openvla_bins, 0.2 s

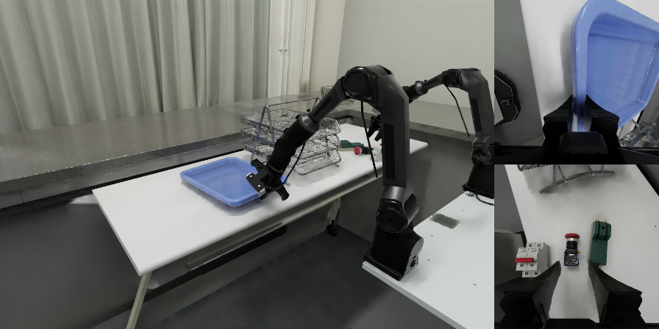R 569 -128 1309, -55 80 24, -25 -43 87, 47. L 45 92 914, -29 68 67, -59 -68 44, 17. Camera 472, 0 -92 -39

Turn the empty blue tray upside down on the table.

132 108 110 142 130 131 122 119 104 108 132 130 140 0
